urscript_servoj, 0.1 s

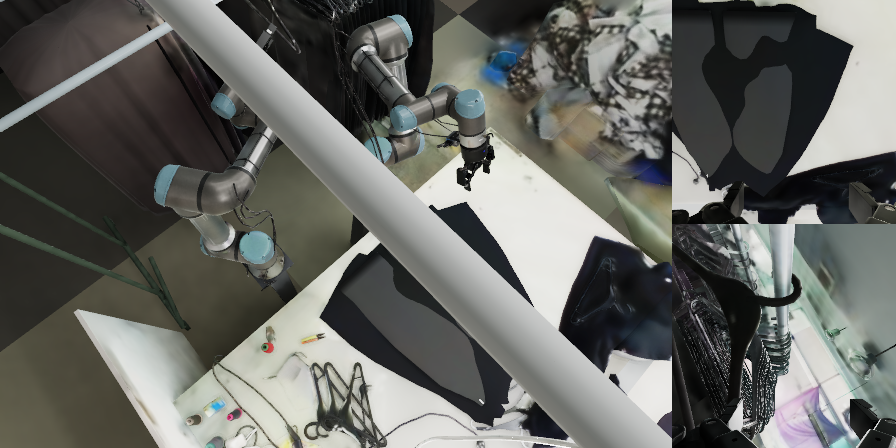R joints 216 -87 109 -212 -107 -248, -410 171 784, -31 94 17, 45 -1 89, 88. L joints 73 -125 111 -103 -81 -15, 379 365 617, 48 2 -88, 0 100 2, 88. Camera 495 -356 1743, -26 23 -94, 67 75 0
servoj([3.7765, -1.5178, 1.8987, -3.6979, -1.8757, -4.3261]) # right
rq_move(0) # right
servoj([1.2701, -2.1873, 1.9426, -1.7977, -1.4123, -0.2598]) # left
rq_move(0) # left

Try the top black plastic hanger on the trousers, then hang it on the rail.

servoj([3.7788, -1.5253, 1.9004, -3.6943, -1.8784, -4.3267]) # right
